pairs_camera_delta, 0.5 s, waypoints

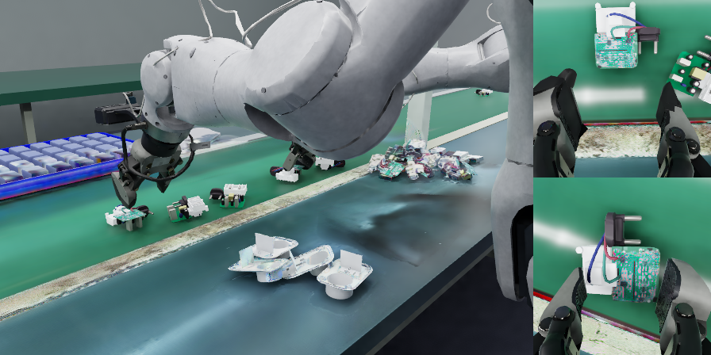R 61 -28 1136, -49 79 37, 44 -14 89, 62. L -213 23 832, -40 67 63, 70 -22 68, 63. Camera 355, 0 -95 -31

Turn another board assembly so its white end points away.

R: position x=+27 y=-62 z=-15 rotation rx=+0.3 ry=+8.7 rz=+3.6 grip=-14 | L: position x=+38 y=-2 z=+21 rotation rx=+4.6 ry=+10.1 rz=+6.6 grip=+13
